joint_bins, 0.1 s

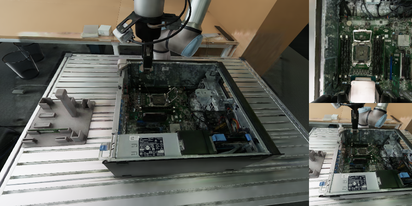R joints 51 -112 126 -105 -90 52, 331 -103 208, 0 -1 -100, 100 -3 0, 45. Camera 740 -135 511, -62 12 -77, 9 99 8

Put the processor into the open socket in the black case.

133 133 135 115 128 133 14
